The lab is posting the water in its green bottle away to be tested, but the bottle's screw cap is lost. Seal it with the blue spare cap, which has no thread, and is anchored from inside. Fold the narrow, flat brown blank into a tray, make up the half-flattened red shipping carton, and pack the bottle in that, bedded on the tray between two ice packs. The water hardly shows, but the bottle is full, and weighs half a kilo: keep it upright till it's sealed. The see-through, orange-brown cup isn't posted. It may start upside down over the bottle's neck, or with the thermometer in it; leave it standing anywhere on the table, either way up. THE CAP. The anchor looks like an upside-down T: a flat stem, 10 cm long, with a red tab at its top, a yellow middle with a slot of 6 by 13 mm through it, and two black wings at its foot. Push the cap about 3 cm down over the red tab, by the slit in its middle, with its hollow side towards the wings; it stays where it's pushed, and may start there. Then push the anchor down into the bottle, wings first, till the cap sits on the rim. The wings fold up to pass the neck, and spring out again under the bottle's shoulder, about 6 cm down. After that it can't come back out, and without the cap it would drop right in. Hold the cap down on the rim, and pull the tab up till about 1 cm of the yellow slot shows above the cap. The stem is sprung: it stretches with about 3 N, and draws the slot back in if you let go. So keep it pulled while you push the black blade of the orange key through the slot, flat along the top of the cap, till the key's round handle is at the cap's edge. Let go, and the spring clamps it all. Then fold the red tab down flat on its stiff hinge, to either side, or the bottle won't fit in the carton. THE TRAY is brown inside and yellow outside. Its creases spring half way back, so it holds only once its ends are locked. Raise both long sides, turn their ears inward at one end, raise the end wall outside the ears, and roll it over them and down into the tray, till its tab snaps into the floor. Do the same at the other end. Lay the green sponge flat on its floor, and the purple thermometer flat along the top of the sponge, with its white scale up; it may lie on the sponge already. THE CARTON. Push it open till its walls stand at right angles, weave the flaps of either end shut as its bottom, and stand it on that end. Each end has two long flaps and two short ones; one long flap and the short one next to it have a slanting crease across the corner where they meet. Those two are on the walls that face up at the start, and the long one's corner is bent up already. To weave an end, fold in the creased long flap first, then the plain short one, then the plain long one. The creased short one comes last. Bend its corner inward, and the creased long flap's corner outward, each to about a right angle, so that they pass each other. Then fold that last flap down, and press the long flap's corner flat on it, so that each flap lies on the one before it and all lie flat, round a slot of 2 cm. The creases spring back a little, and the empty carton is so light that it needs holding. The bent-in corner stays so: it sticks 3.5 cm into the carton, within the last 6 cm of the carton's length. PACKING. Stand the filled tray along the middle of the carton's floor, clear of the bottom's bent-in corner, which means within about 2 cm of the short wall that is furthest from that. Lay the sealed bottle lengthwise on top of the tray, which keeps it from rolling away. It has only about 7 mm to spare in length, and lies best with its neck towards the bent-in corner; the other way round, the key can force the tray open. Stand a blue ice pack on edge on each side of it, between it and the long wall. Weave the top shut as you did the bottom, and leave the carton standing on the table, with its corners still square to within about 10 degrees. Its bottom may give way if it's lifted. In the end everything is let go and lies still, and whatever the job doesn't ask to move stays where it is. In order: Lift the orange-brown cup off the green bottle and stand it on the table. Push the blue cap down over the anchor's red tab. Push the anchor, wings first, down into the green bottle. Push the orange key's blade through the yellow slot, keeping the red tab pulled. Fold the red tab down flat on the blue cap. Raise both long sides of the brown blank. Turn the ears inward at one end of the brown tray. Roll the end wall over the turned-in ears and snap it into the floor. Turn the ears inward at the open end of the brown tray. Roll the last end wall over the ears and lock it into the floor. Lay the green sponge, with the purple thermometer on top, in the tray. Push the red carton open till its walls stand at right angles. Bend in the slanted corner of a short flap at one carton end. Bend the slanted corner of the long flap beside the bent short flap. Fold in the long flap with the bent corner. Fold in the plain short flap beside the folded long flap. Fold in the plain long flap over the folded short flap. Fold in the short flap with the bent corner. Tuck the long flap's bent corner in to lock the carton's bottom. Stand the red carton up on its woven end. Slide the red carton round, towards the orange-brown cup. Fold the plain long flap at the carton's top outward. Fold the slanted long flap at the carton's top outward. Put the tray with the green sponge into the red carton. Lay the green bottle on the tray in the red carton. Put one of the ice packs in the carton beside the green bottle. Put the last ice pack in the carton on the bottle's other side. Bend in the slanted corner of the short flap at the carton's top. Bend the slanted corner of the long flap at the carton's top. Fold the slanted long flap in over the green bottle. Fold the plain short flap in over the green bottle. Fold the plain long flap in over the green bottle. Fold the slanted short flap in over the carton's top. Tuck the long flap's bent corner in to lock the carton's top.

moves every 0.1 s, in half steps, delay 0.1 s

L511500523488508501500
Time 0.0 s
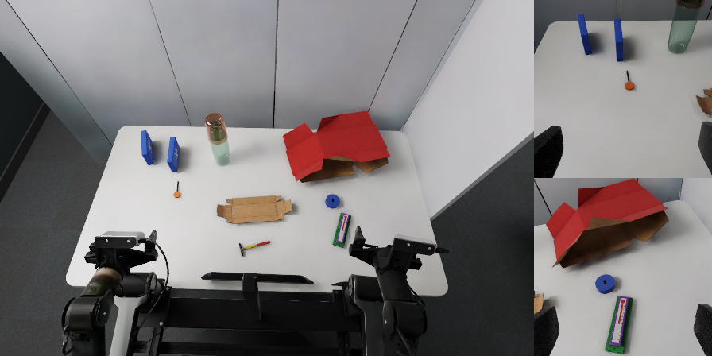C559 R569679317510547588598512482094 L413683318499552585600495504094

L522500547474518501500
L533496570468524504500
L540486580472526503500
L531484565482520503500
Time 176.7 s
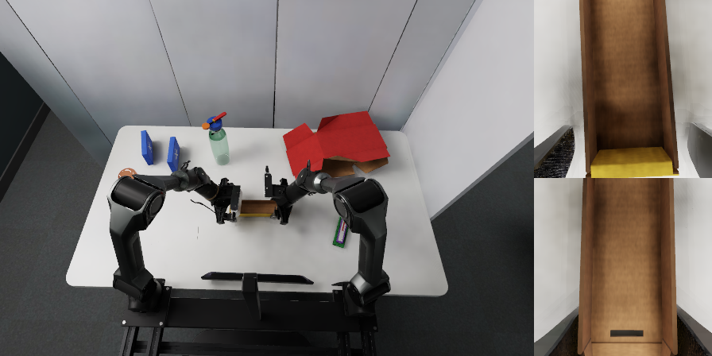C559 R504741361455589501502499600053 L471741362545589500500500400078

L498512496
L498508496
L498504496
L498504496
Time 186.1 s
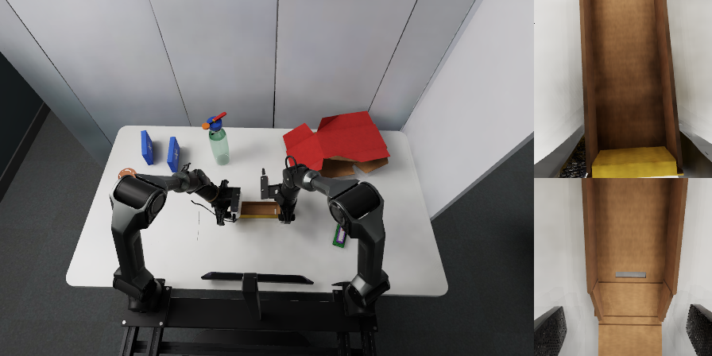C559 R513739360488599499500501600083 L471743362545589500501500400053

R496500502
R496500502
R496500502
R496500502
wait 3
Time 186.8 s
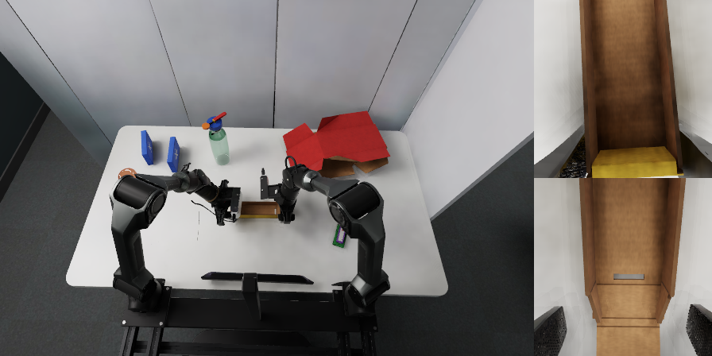C559 R512739361488599500500500600083 L471743362545589500501500400053

R500500500500502502494
R500500500500502502494
R500500500500500500488
R498498500500500500488
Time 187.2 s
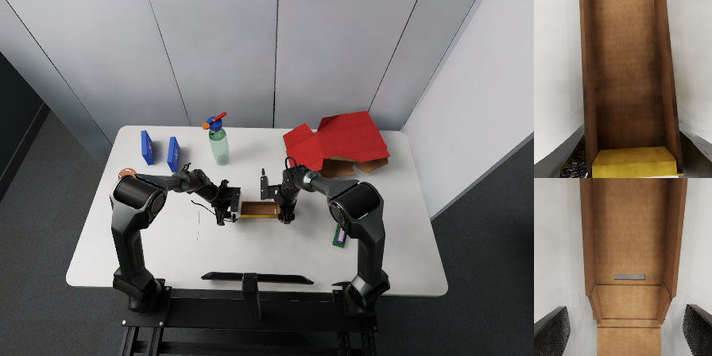C559 R513739360488599500500500600076 L471743362545589500501500400053

R498498500500502502488
R498498502500502502488
R500498500500500500488
R500496500500500500488
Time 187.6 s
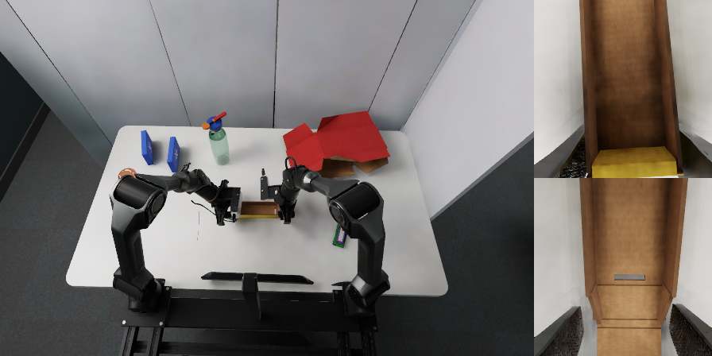C559 R513739360488599500500500600057 L471743362545589500501500400053

R500496500500500500488
R500498500500500500488
R500496500500500500488
R498498500500500500488
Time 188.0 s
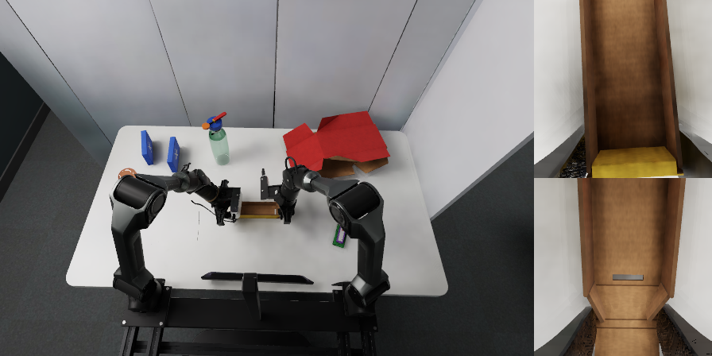C559 R513739360488599500501500600039 L471743362545589500500500400053

R498496500500500502488
R498496500500500502488
R500496500500500500488
R500496502500502500489
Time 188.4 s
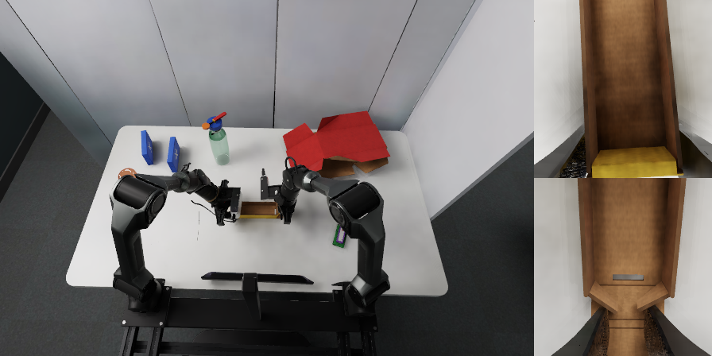C559 R513739360488599500501500600021 L471743362545589500500500400053

R498496500500500500493
R498496500
R498496500
hold
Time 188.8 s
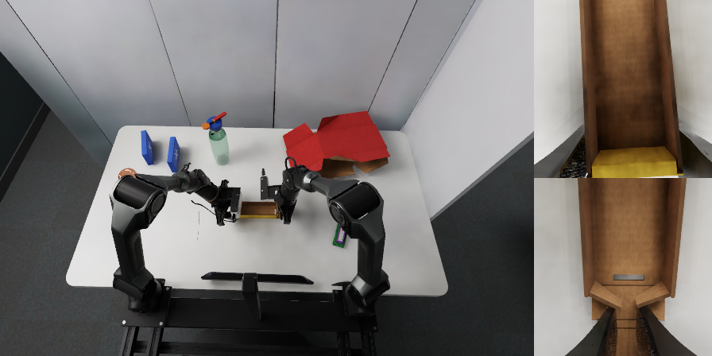C559 R512739360488599500501500600012 L471743362545589500500500400053

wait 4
R498498502
R498498504
R500498504
hold
hold
R482498503500502510500
R464498502501502520500
R450500500499500526500
R444502503501500530500
R462504504501502520500
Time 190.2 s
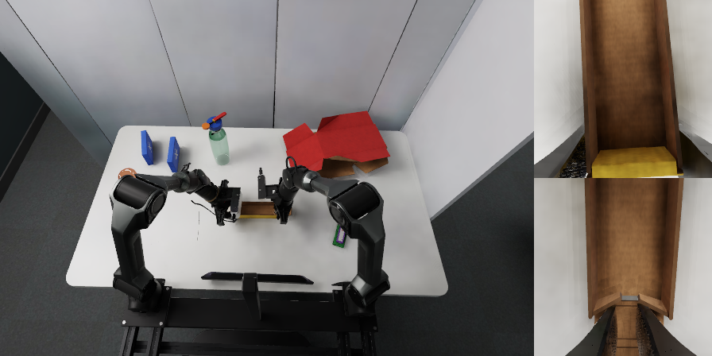C559 R507739360479598500500500600012 L471743362545589500500500400053

R482506503501502512500
R532484500498502502500
R574460498
R580458496496516498500
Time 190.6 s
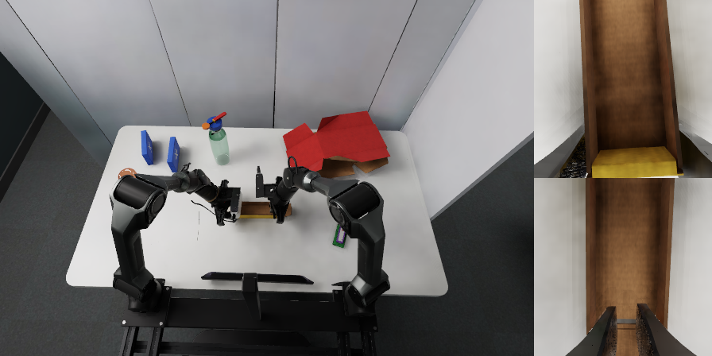C559 R505737361472596501500499600012 L471743362545589500500500400053

R568466497492528498500
R546486494488538499500
R536496494486544499500
R530502495486546499500
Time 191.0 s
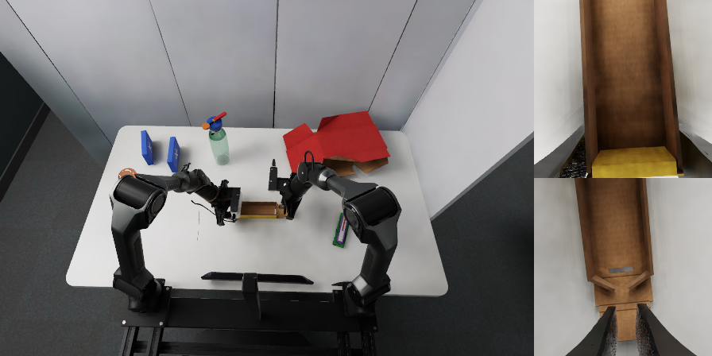C559 R514731361472596502515502599012 L471743362545589500500500400053

R528504495486546499500
R526506497486546499500
R526506497488546499500
R526506497488548497500
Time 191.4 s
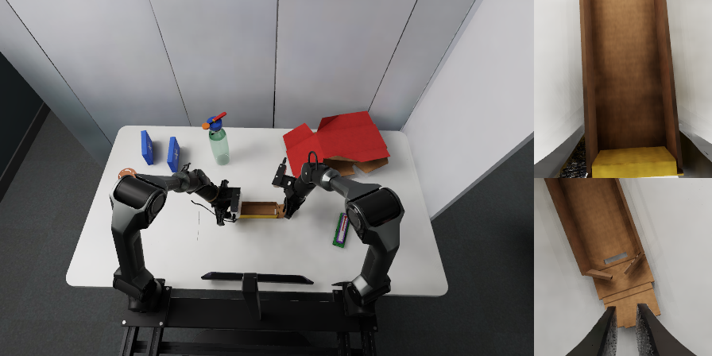C559 R517732361473596502539509592012 L471743362545589500500500400053

R524506497488548497500
R524506501488548499500
R524506503490548498500
R524506503490546498500
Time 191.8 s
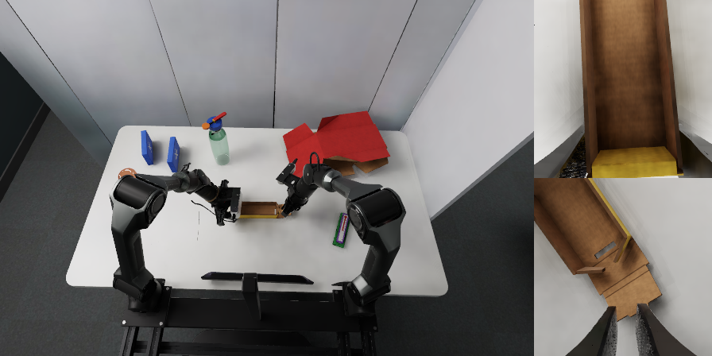C559 R519732360475597501561515578012 L471743362545589500500500400053

R522506503490546498500
R524506503490548498500
R524506503490548498500
R524506503490548498500
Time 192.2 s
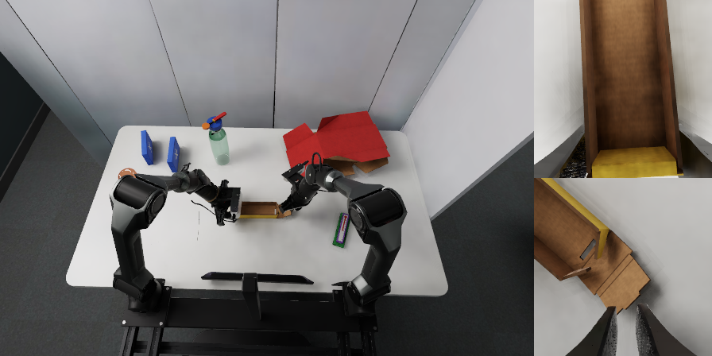C559 R521733360476597501578519559012 L471743362545589500500500400053

R524506503490548498500
R524506505490548496500
R524506503490546496500
R524506503490546496500
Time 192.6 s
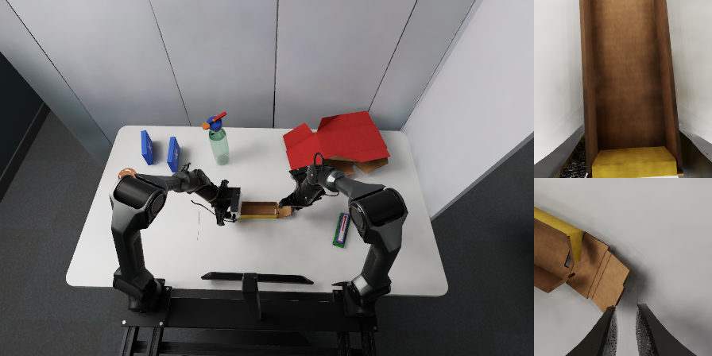C559 R523734360477597501591521536012 L471743362545589500500500400053

R524508501490546498500
R524508499490548498500
R524508499488548499500
R518506501492532498500
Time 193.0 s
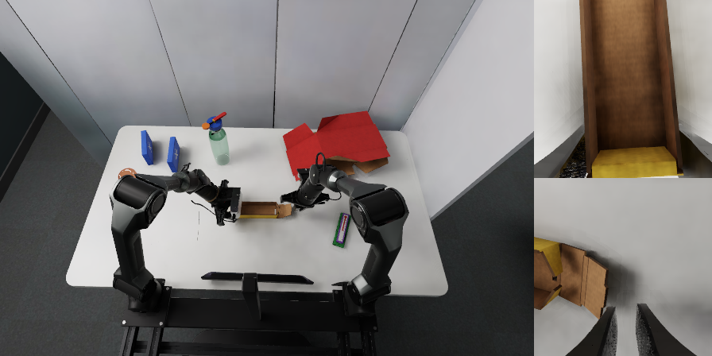C559 R526734360478598500597522511012 L471743362545589500500500400053

R514504501496518498500
R512504501500506498500
R510504500
R510504500
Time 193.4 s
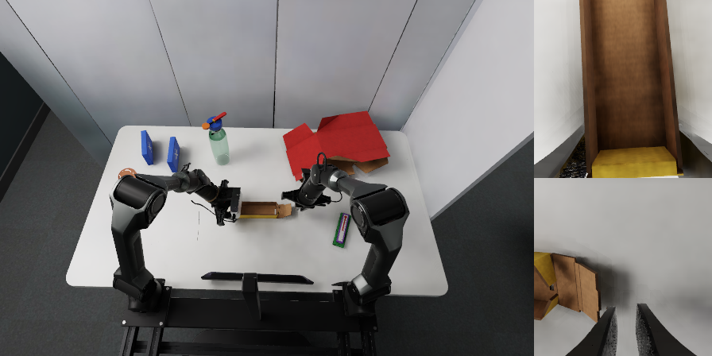C559 R526735360479598500598521500012 L471743362545589500500500400053

R510504500
R510504500
R510504500
R508504502
R506502502
hold
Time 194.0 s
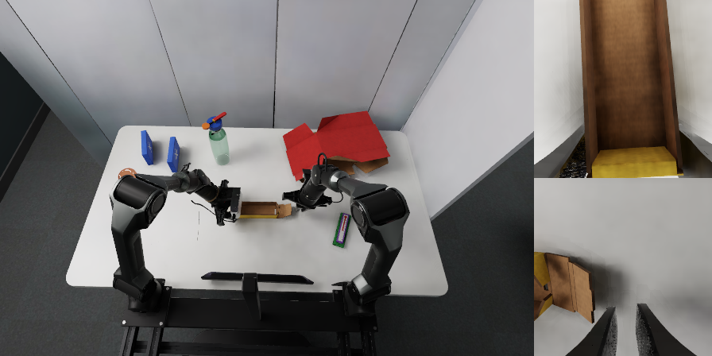C559 R527735360479598500598521500012 L471743362545589500500500400053

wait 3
R500512500500500494506
R498526502500500490506
R498536500499500486500
R494544498499500486500
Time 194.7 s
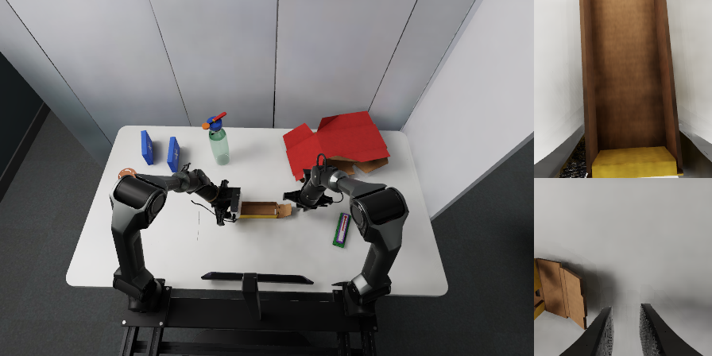C559 R528737361482598501598518499017 L471743362545589500500500400053

R494532498500500490500
R494518500
R482508499498498500500
R470506497498498504500
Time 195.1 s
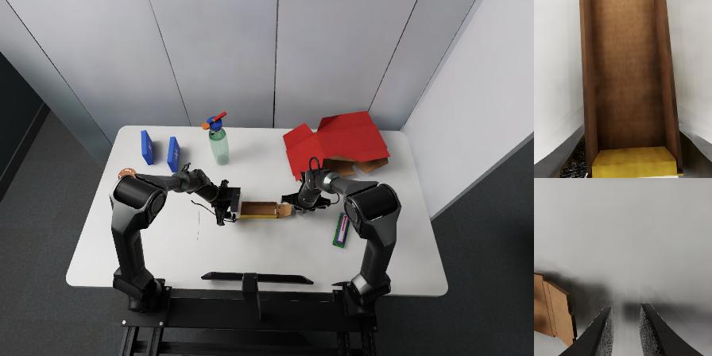C559 R528741361487599502599513498018 L471743362545589500500500400053

R464500498499498520500
R464496500498498534500
R466492500498498544500
R470486499498498546500
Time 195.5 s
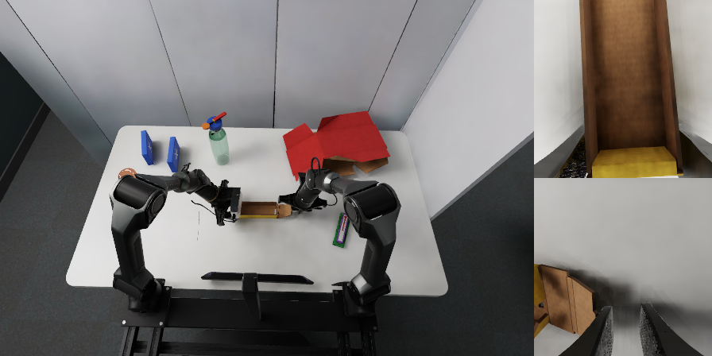C559 R524741360477597501597523499018 L471743362545589500500500400053

R468482500500498548500
R462476498502498548500
R456474498500498546500
R450476494500498542500
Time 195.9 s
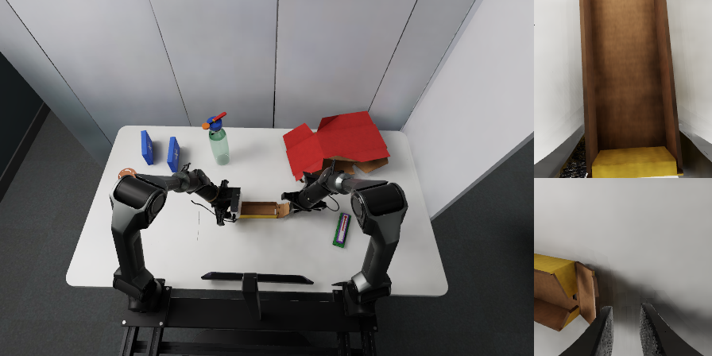C559 R520738361454589502589546499018 L471743362545589500500500400053

R452488494497498530500
R456504492497498518500
R458504492494498510500
R458496492496498506500
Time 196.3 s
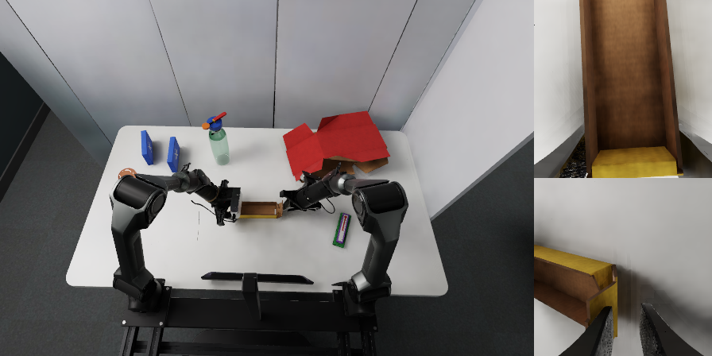C559 R515737361442582503582558499018 L471743362545589500500500400053

R454496494496498504500
R450496496
R452504498
R456510500
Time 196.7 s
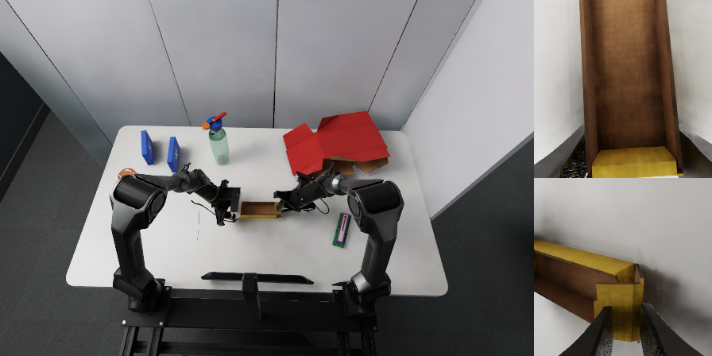C559 R510736361442581502581558499018 L471743362545589500500500400053

R458514498
R464518496
R478520495
R486520495
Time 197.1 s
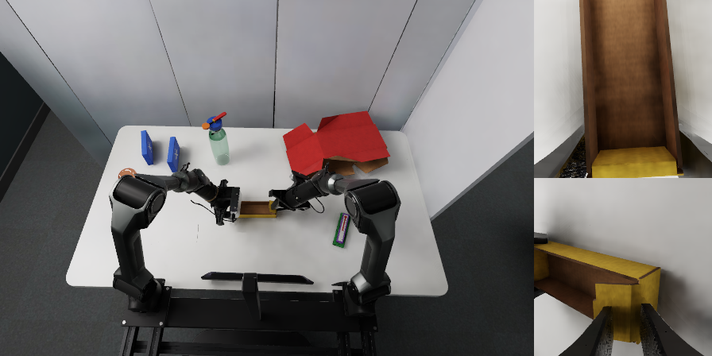C559 R506735361440580503580560500018 L471743362545589500501500400053

R488524493495500486500
R490518494497500476500
R490518494496500466500
R492516494498498462500
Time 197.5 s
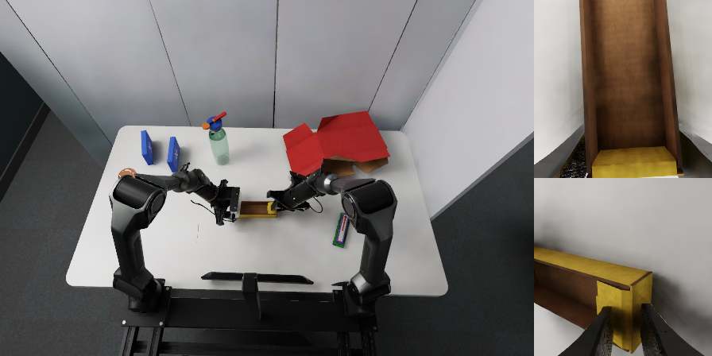C559 R506738362447585503585553498018 L471743362545589500501500400053

R494514494498498460500
R494516494498498460500
R496516494498498460500
R498518494496500458500
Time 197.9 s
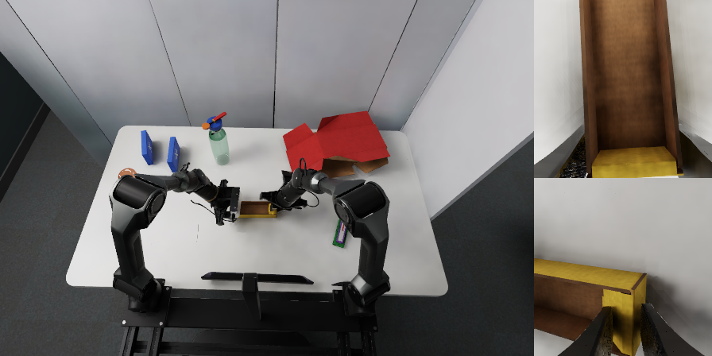C559 R505739362467594503594533499018 L471743362545589500501500400053

R498520492496500458500
R500520492496500458500
R500518492497500470500
R500514490495500484500
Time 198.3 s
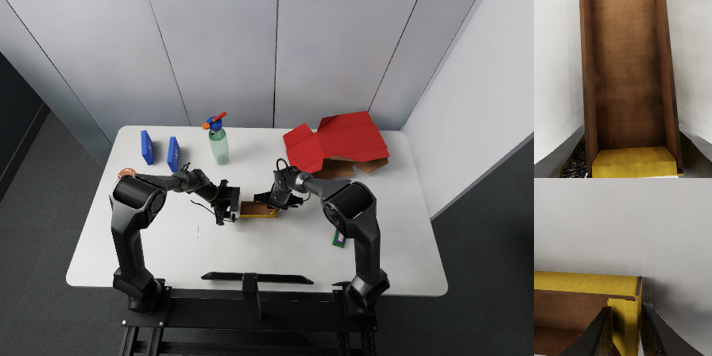C559 R505740362488599503599512499018 L471743362545589500501500400053

R500510492496500492500
R498508492496498496500
R496508492
R496508492
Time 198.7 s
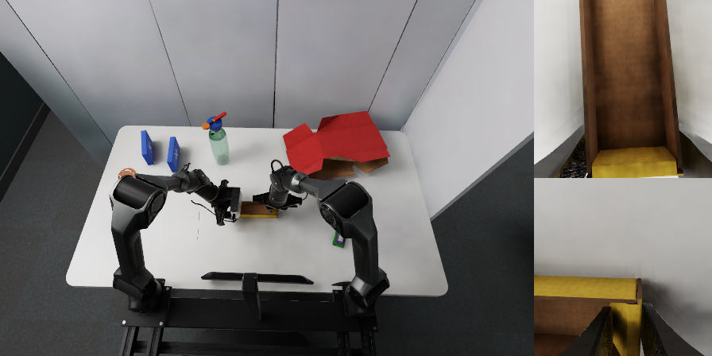C559 R506741362492600503600508498018 L471743362545589500500500400053

R496508494
R496508494
R496508492
R496508492
R496508494
R496508492
R496508492
R500508492496498496494
R502508494496498496494
R504506494496498494491
R504506492496500496492
R500506494498500496494
